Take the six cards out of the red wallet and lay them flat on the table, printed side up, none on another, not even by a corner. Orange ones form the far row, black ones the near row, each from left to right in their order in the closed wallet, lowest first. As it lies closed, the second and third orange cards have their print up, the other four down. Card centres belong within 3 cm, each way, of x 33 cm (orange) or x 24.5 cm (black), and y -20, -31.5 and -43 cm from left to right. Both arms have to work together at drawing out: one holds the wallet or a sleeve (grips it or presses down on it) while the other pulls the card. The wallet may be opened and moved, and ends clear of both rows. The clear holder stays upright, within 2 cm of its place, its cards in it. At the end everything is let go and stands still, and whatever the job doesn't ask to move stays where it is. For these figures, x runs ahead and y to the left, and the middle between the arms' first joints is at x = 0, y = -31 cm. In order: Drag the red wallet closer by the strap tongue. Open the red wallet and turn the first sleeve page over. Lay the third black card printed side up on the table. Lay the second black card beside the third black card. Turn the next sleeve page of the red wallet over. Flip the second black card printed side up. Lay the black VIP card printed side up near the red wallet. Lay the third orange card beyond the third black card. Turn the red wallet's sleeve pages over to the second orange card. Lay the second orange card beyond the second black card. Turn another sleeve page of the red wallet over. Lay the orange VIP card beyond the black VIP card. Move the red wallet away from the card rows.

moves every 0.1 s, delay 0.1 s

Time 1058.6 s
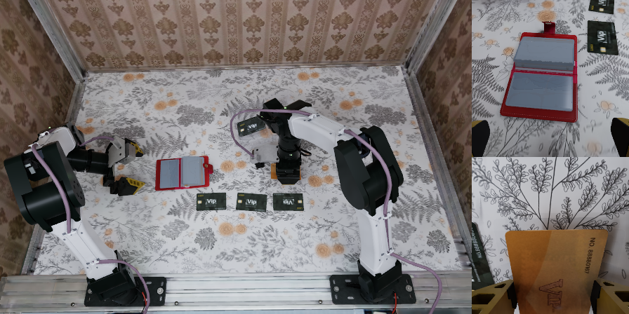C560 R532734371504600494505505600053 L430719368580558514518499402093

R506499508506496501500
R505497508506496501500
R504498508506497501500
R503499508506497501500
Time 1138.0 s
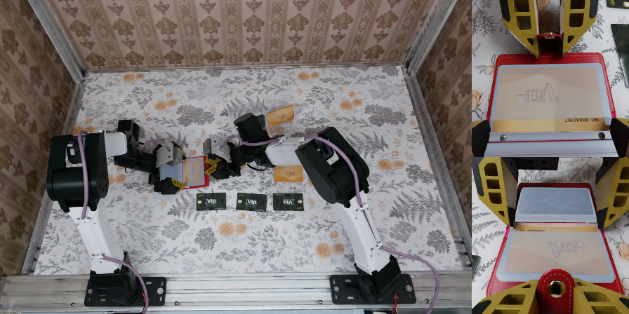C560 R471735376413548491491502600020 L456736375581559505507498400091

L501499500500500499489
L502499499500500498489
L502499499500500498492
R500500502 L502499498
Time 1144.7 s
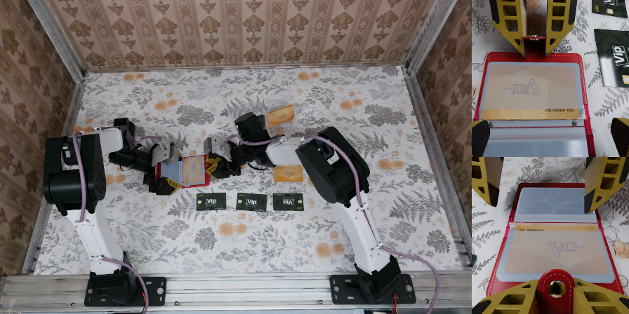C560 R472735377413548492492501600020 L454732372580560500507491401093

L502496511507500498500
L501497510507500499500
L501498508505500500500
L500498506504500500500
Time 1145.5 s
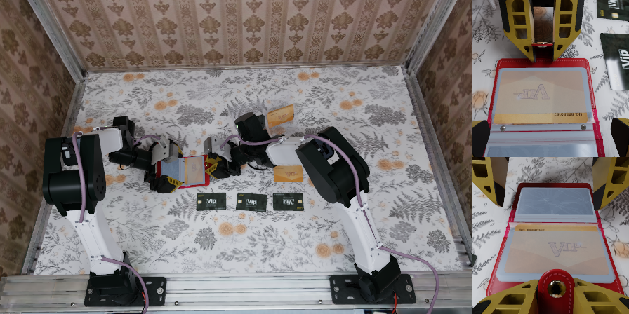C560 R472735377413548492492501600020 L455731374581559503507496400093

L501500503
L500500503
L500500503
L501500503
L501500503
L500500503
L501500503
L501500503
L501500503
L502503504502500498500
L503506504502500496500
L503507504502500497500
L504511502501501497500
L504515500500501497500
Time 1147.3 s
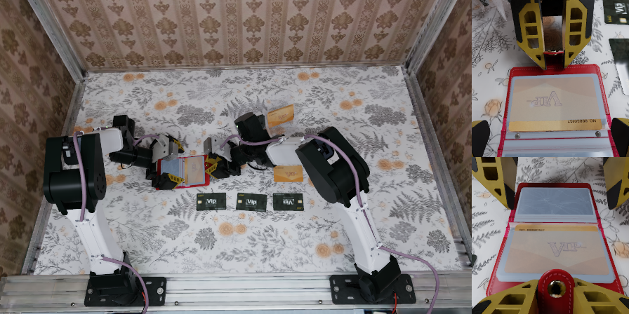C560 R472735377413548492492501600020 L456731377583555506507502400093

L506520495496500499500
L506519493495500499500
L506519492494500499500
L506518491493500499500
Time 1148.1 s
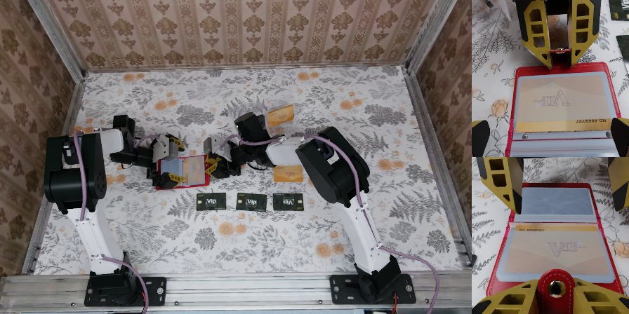C560 R472735377413548492492501600020 L456731379584554509507505400093

L505517490492500500500
L505517490492500500500
L505517491492500500500
L505517490492500500500
L505517491492500500500
L505517491492500500500
L505517491493500500500
L505517491492500500500
L505517490492500500500
L505517490492500500500
L505517490492500500500
L505517490492500500500
L505517491493500500500
L504516491493500500500
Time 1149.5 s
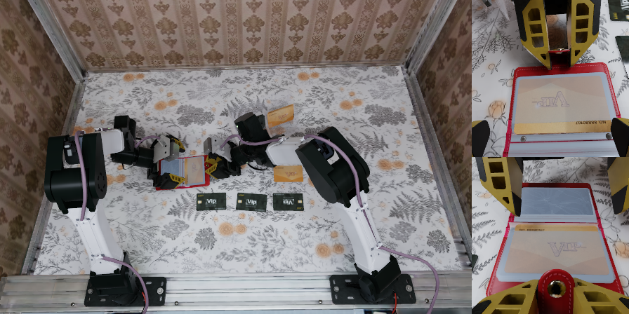C560 R472735376413548492492502600020 L457732378584554507507503400093

L502511494496500500500
L500506498
L500505498
L500505498
L500505498
L500505498
L500505498
L500506498
L500505498
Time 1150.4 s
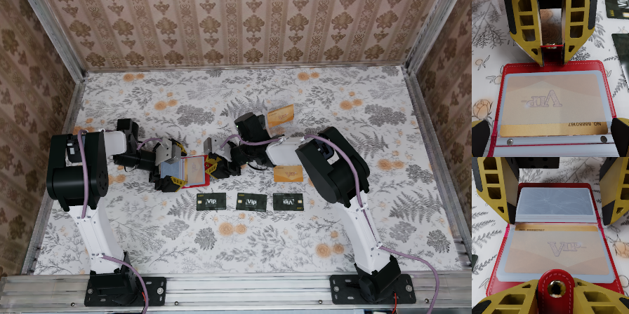C560 R472735376413548492492502600020 L457735377584554505506500400093

L500504498
L500503498
L500502499
L500502499
L500502499
L500502499
L500502499
L500502499
L500502499
L500502499
L500502499
L501502499
L501501498499500500500
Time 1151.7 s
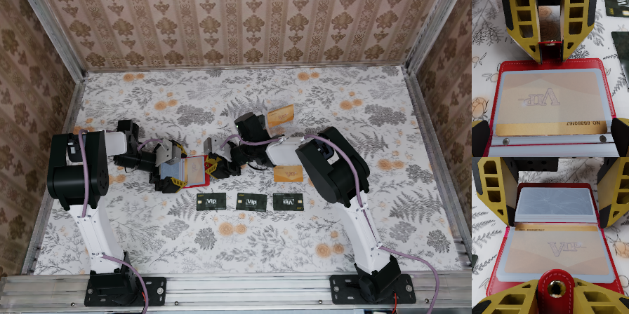C560 R472735376413548492492502600020 L457735376584554505506499400093

hold
hold
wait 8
L500500500499500500494
L500500500499500500494
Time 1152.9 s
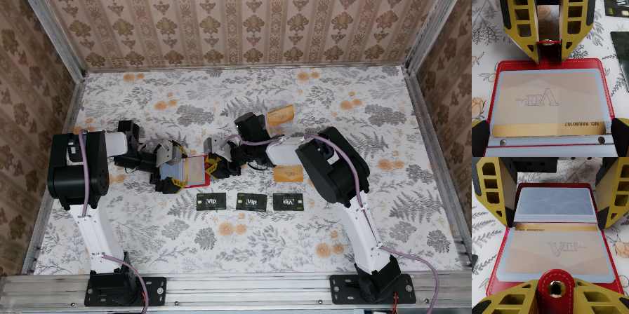C560 R472735376413548492492502600020 L457736376584554505506499400093

L500500500499500500488
L500500500499500500488
L500500500499500500491
L500500501500500500493
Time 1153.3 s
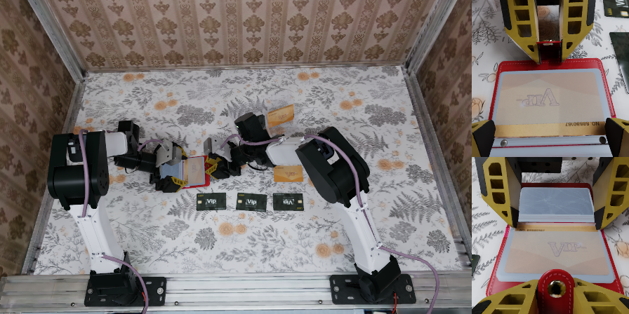C560 R472735376413548491491502600020 L457736376584554504506498400084

L500500501500500500494
L500500501500500500494
L500500501500500500504
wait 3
L496500501
L492499500
L488498500
L486498499
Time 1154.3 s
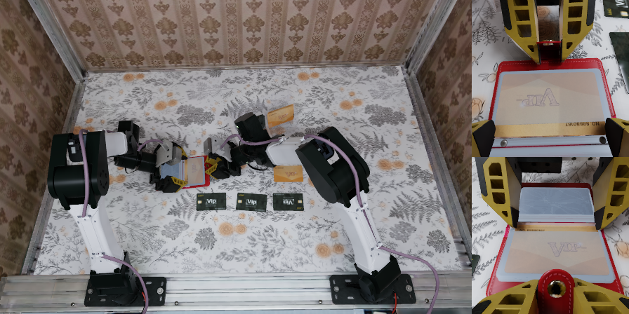C560 R472735376413548491491502600020 L457736376584554504506498400084

L483497499
L480497499
L476498498
L473500498499499503500
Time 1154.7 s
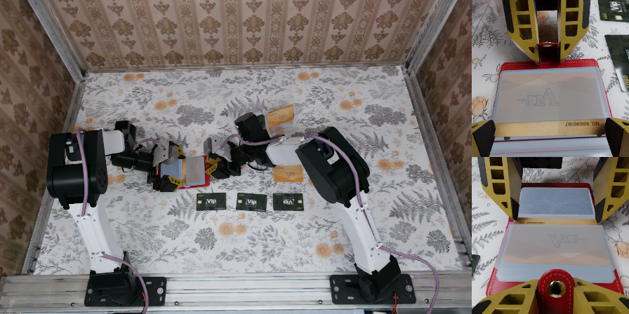C560 R472735376413548491491502600020 L456734376586551504505498400084

L470502498499499504500
L469503498499499505500
L475503498499500505500
L476501498499499506500
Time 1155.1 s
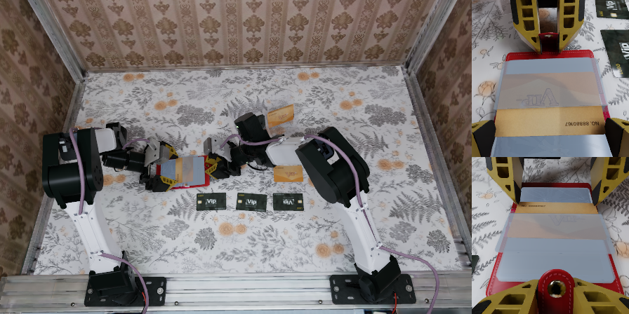C560 R472735376413548492492502600020 L450733375586550504506498400084

L477501498499499505500
L477499499500499505500
L483499498501501504500
L487498495500501504500
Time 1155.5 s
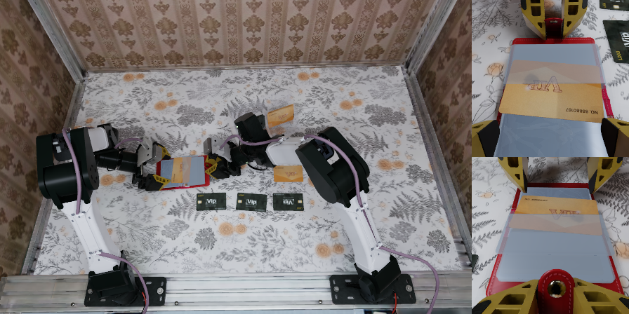C560 R472735376413548492491501600020 L445733376585552506509498400078

L488497494500500503500
L486496495499499503500
L484495495500498503500
L486495495500499503500
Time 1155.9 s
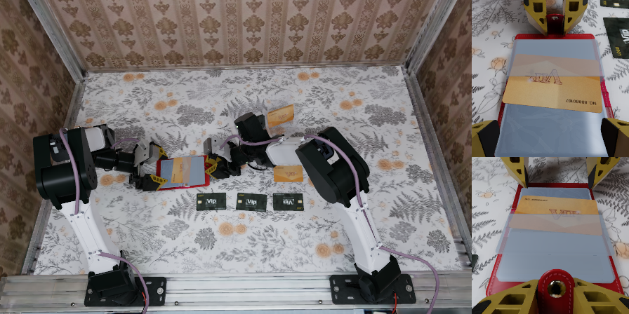C560 R472735376413548492491501600020 L443733376585552507510497401078

L490495495500500503500
L493495495500501503500
L494495495501502503500
L494495495501502503500
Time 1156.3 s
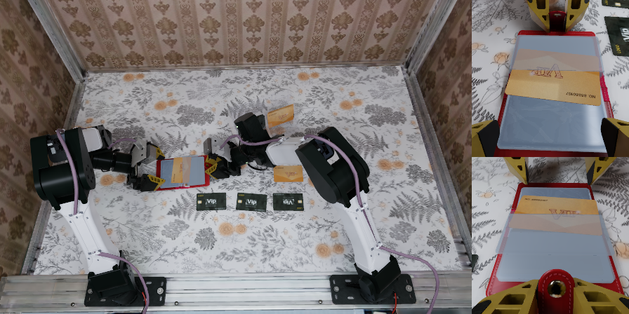C560 R472735376413548492491501600020 L441733376585552508512497401078

L493495496501501503500
L493495496501501503500
L493495496501501503500
L493495496501501503500
L493495496501501503500
L493495496501501503500
L493495496501501503500
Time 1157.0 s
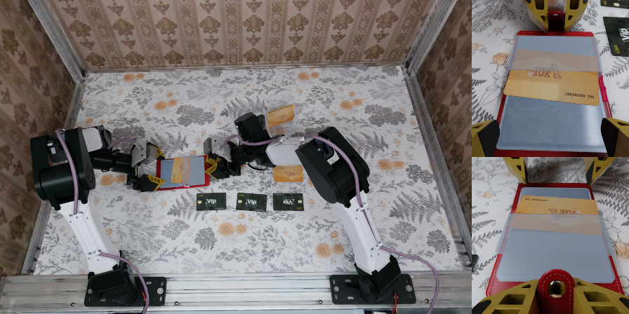C560 R472735376413548492491501600020 L441733375585552508511497401078

L494495497501501503500
L497495499502501503500
L499494501502501502500
L499494502502501502500
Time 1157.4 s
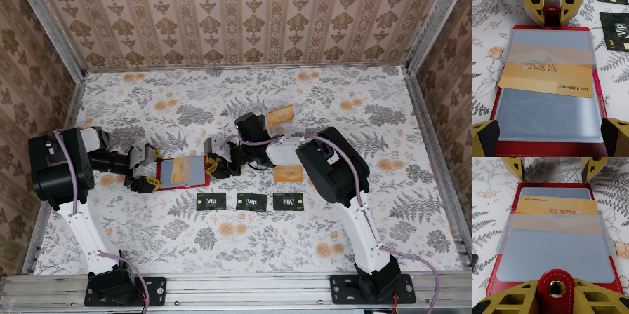C560 R472735376413548492491501600020 L440733374584553507511495401078

L499494502
L499494502503500501500
L500494502
L500494502
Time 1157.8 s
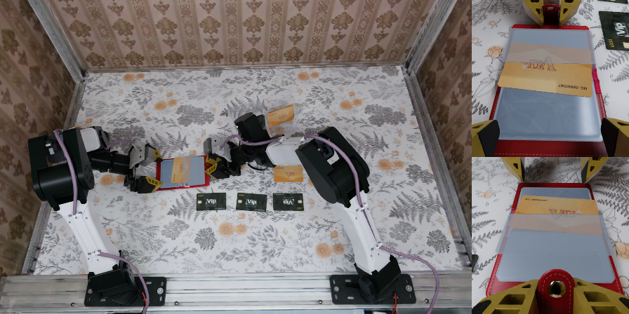C560 R472735376413548492491501600020 L440733374584554507511495401078

L500494502
L500494502
L500494502
L500495502
L500498501
hold
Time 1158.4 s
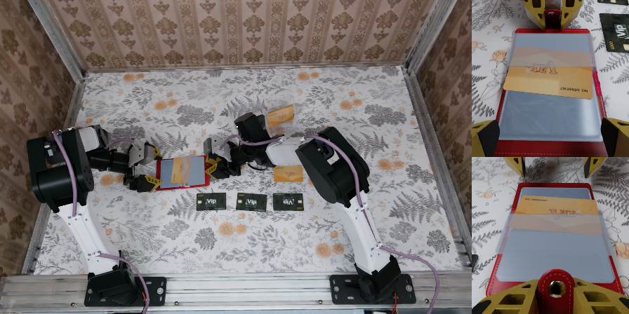C560 R472735376413548492491501600020 L440732374584554508511498401078

hold
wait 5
L501501500500500500516
L501502500500500500516
L505503501500504501510
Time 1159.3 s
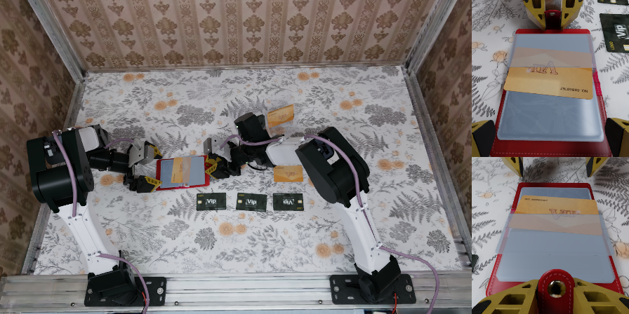C560 R472735376413548492492501600020 L440731374584554508511498401089

L510504502500507501500
L513506503500510502500
L517508504500513502500
L514510500497510501500
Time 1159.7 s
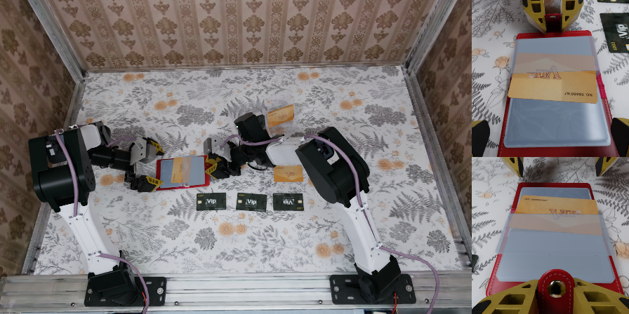C560 R472735376413548492492501600020 L441731376583555506506502400093

L512511496495507500500
L511510494495504500500
L509509495495503500500
L511509496495503500500
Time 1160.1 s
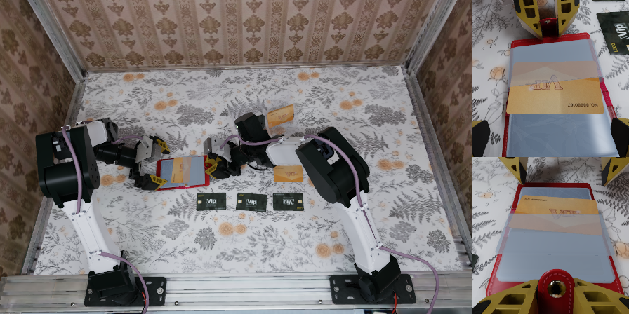C560 R472735376413548492492501600020 L445731377583556502500503400093

L511510496495502500500
L510510497495501500500
L511510497495501500500
L511510498496500500500
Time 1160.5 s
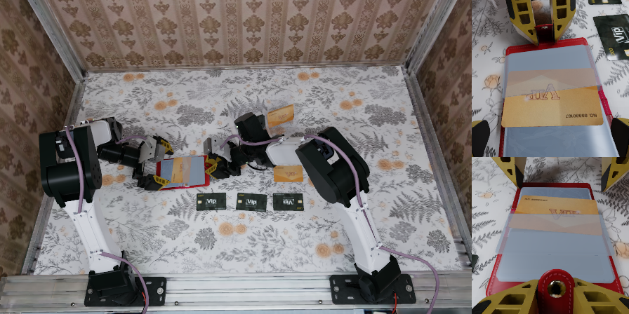C560 R472735376413548492492501600020 L447731376583556499498503400093

L509510498496500500500
L507509498496500500500
L505507500497499500500
L504507500497499500500
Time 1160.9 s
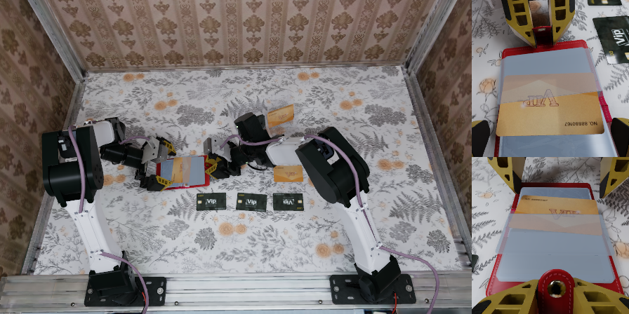C560 R472735376413548492492501600020 L448732376583556499497501400093

L504507499
L504507499
L504507499
L504506499
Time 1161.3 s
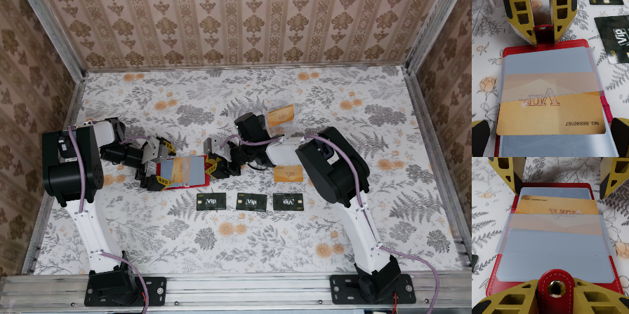C560 R472735376413548492492501600020 L448733376583556499498501400093

L504506498
L504506498
L504506498
L504506499
L504506499
L504506499
L503506499
L503506499
L503505498
L503505498
L503505498
L503505499
L503505499
L502505499
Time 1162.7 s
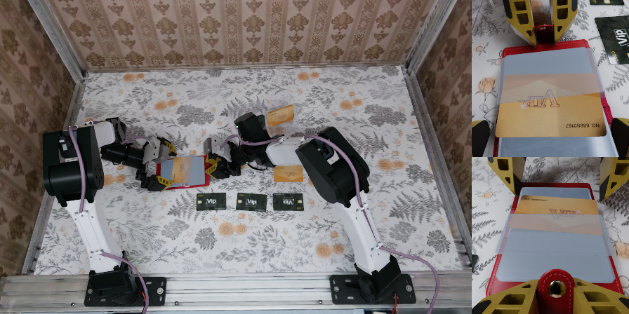C560 R472735376413548492492501600020 L449733376583556499498501400093

L502505499
L502505499
L502505499
L503505499
L503506499
L503505499
L502505499
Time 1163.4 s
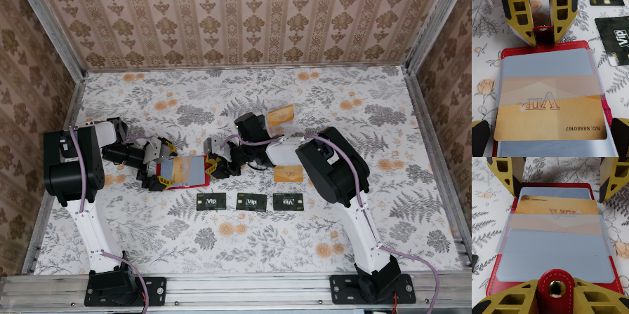C560 R472735376413548492492501600020 L450733376583556498498500400093

L501505499
L501505499
L501504499
L501504499
L501504499
L501504499
L501504499
L501504499
L501504499
L501503499
hold
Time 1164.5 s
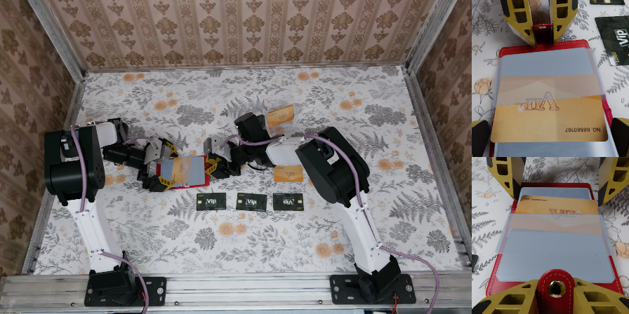C560 R472735376413548492492501600020 L450734376583556498498499400093

hold
hold
L500500500500500500493
L500500500500500500493
L500500500500500500486
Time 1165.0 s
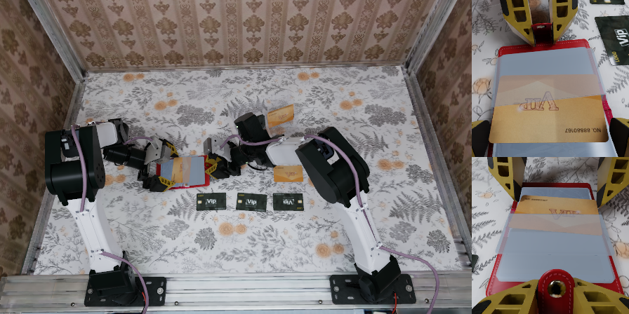C560 R472735376413548492492501600020 L450734376583556498498499400089

L500500500500500500487
L500500500500500500490
L500500500500500500493
L500500500500500500493
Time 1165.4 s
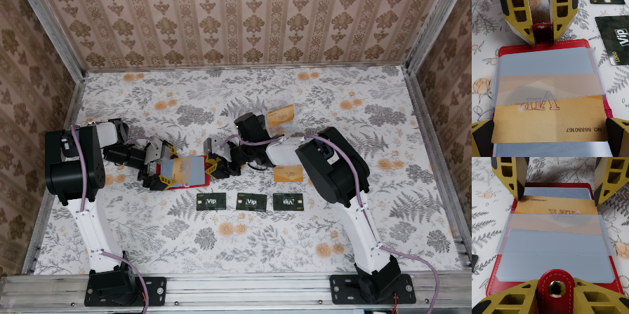C560 R472735376413548492492501600020 L450734376583556498498499400084

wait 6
L498500500
L496500500500498500490
L492500499500496500490
L489500499500494500490
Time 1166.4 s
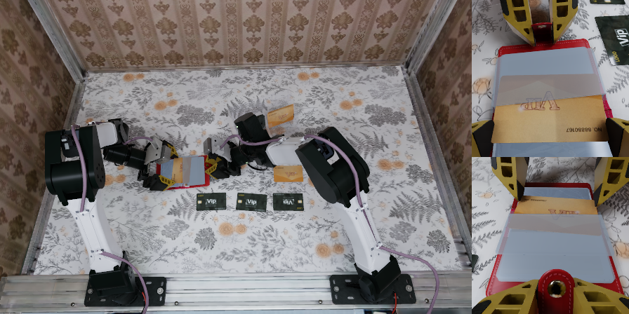C560 R472735376413548492492501600020 L450734375583556498498499400084

L486499498500494501490
L481498498500494502490
L478497498500494503490
L478496499501496504490
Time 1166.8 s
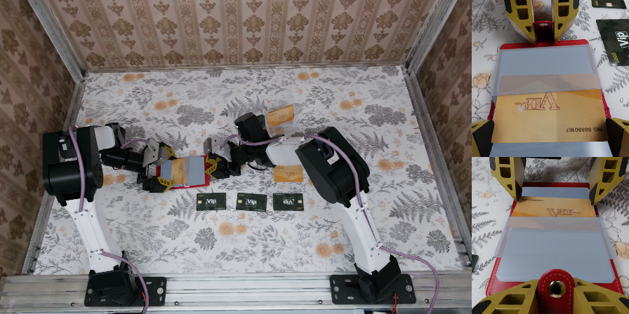C560 R472735376413548492492502600020 L449735375585552501503498400084

L479496499501497505490
L481495498501498505490
L483494497501499505490
L482493497501499505490
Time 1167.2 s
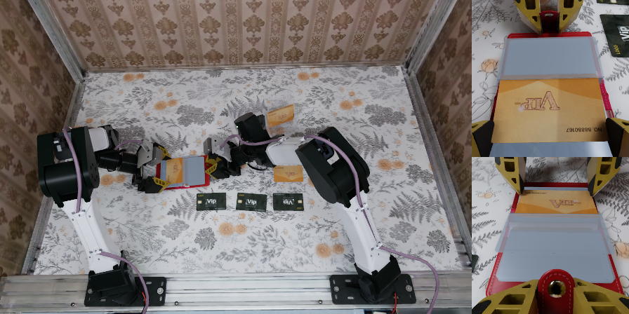C560 R472735376413548492492502600020 L445735375585552504507497400084

L482493497501499504490
L485492498501500504490
L490491498502501503490
L494490498502501503490
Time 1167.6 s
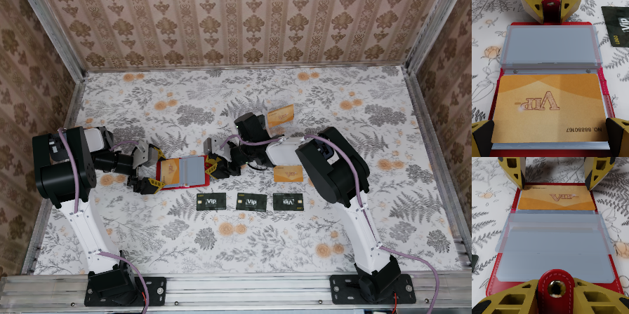C560 R472735376413548492492502600020 L441735375584554506509497400084

L494490499502501502490
L494490499502501502490
L494490499502501502490
L494490499502501502490
L494490499502501502490
L494490499
L494491500
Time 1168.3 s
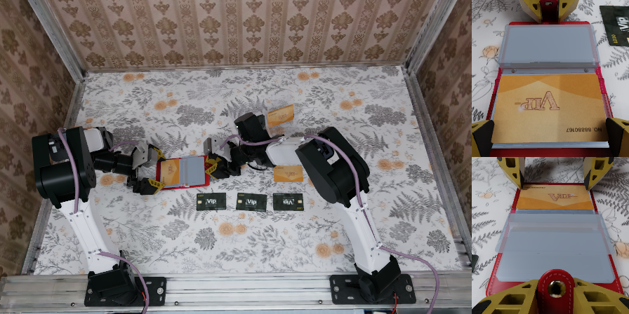C560 R472735376413548492492502600020 L441735374584554505508497400084

L496491502502500502490
L498492503
L499494503
L499495503
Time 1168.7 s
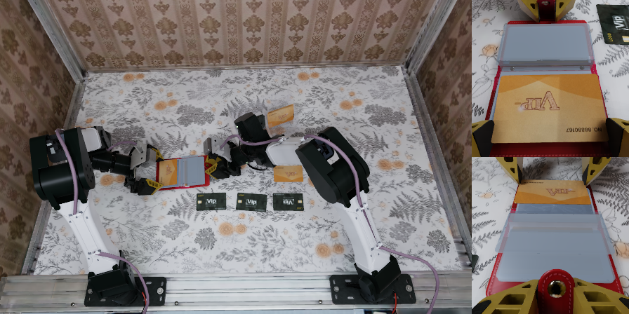C560 R472735376413548492492502600020 L440734373583555505508497400084

L499495503
L499495503
L499495503
L499495504
L500495504
L500495503
L500495503
L500496503
L500496503
L500497503
L500496503
L500496503
L500497503
L500496503
L500496503
L500496503
L500496503
R500500500500500500526 L499491501501498500490
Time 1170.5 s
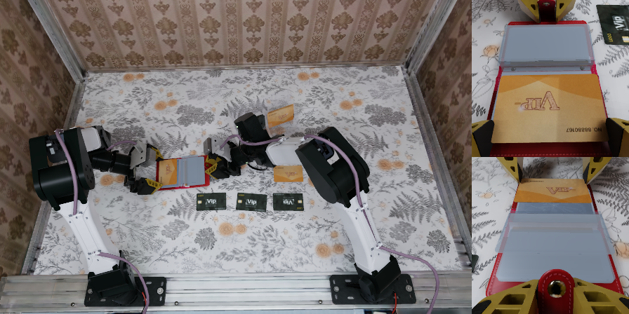C560 R472735376413548492492502600020 L440734374583555505508498400084

R500500500500500500526 L499485498501496500490
R501499501500500500518 L498481496501494500490
R502496503 L498482492499492499490
R510491503 L504485489496490498490
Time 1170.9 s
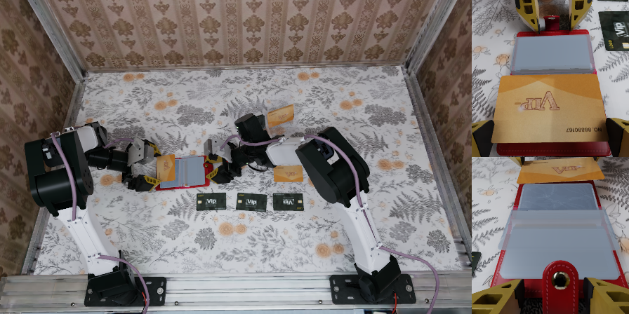C560 R472736376413549491492503600045 L439728374582557510510503401084

R519486503 L509486488496488498490
R535478503502503498500 L518483488497483498490
R548467504503507496500 L524480491500479498490
R559459504504512493500 L531477494501477497490
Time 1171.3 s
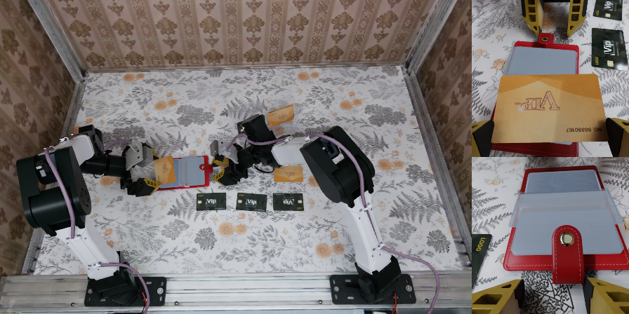C560 R479736374415551490493508599045 L441722368580558517522499402084

R563455505506515491500 L532477499501476497490
R566457504506516488500 L536483506501471498490
R568463503505517486500 L540489510500467498490
R570468502503518484500 L547494515500461499490
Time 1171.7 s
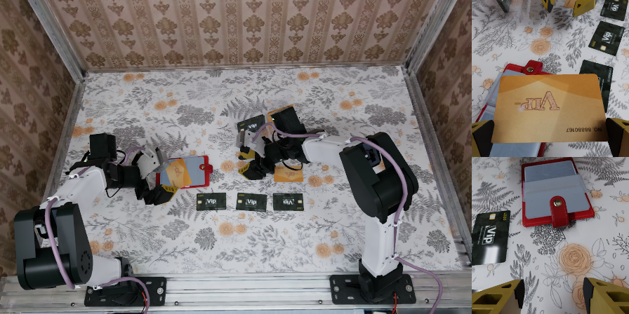C560 R499724374419558503509507599045 L454716360575558531539499408084

R573472500502518483500 L548494522501456498490
R574474497501519483500 L547494528503451498490
R575476495500520483500 L543493533505447497490
R577482490497524484500 L537498537507445496490
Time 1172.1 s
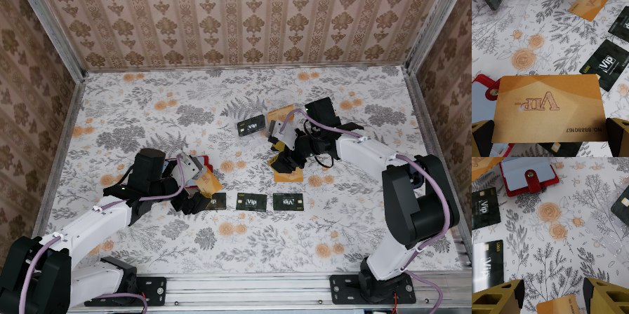C560 R521714374429568518529505595045 L474718356560566545561498421084

R578486487495528486500 L534503540508444495490
R579490484493532488500 L535500544511444493490
R578490484492535489500 L539494544514445491490
R578489485492536490500 L537495539515451489490
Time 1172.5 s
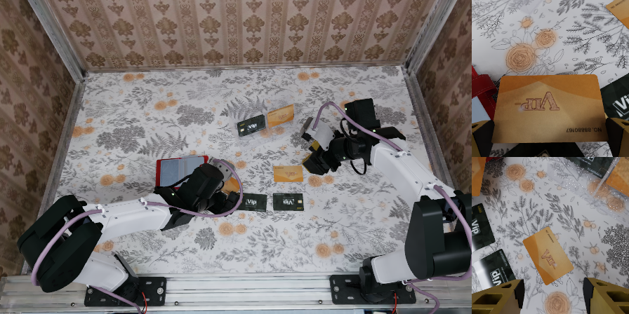C560 R545709370445577533555504583045 L487727359531572562587505451084

R578489485492536490500 L532501532513456490490
R578489484492536490500 L520510523510465493490
R577489482491536491500 L515516517508472495490
R553490488494525493500 L508517512508479496490
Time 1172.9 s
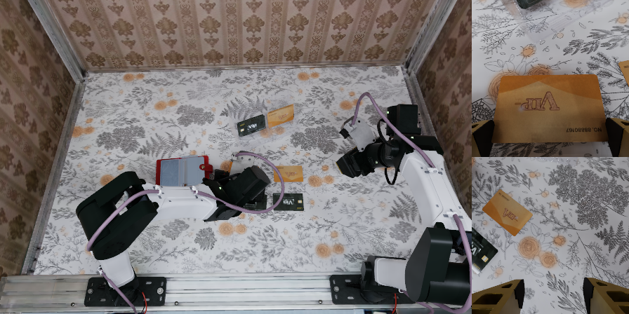C560 R569706366465584542582506557045 L499729367510567573599503483084

R530489495498515494500 L507516510507485496490
R512487502502506495500 L505514508507489497490
R508485505504503495500 L505512507507492497490
R507484507505503496500 L505507507507494497490
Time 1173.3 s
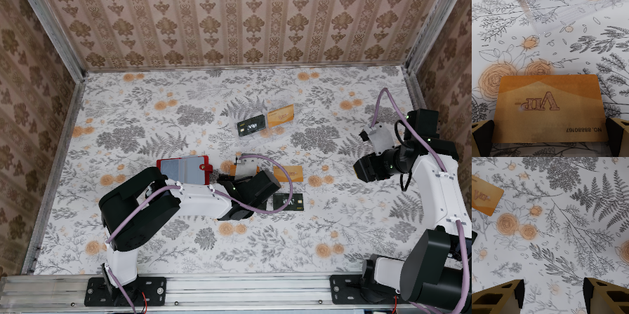C560 R578708362474588540590507543045 L500734368502567575600503495084

R507483507506503496500 L505503506507495497490
R507483508506503496500 L506501507508496496490
R507483508506502496500 L506500507508496496490
R507484508506502496500 L506501507507496496490
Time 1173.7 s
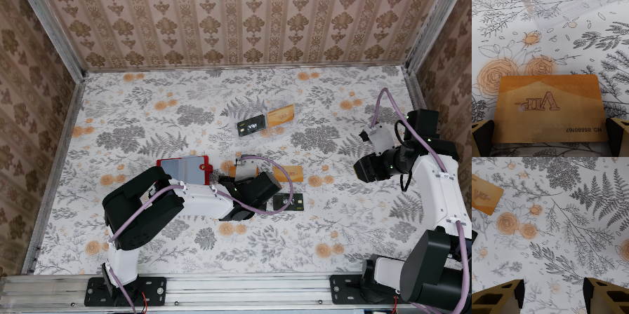C560 R578707361474588540590508543045 L500735368500567574600504496084

R507484508506502496500 L506501507507496496490
R506484508506502496500 L506501506507496496490
R506484508506502496500 L506501506507496496490
R506484508506502496500 L506501506507496496490
R507484508506502496500 L506501506507496497490
R507484508506502496500 L506501507507496497490
R506485508505502496500 L507500507507497496490
R505487507504502496500 L507497507507497496490
R505488507504502497500 L507496507507497495490
